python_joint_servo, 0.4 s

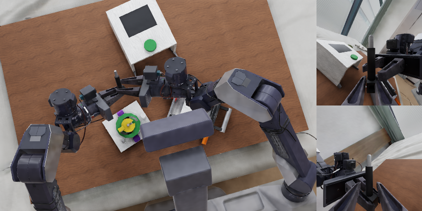R joints 42 119 -63 -52 24 7, 383 76 228, 34 92 -22, 74 -40 -54, 31. L joints -17 108 -41 -61 -51 -3, 374 81 208, 28 -93 -22, -76 -36 54, 15. Camera 136 39 1342, 15 -4 -99, -28 -96 0
right.servo_j([0.733, 2.078, -1.107, -0.914, 0.424, 0.122])
right.gripper.move(0.031)
left.servo_j([-0.301, 1.892, -0.714, -1.070, -0.898, -0.050])
left.gripper.move(0.015)

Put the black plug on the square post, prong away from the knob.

right.servo_j([0.734, 2.076, -1.113, -0.898, 0.418, 0.117])
right.gripper.move(0.000)
left.gripper.move(0.000)
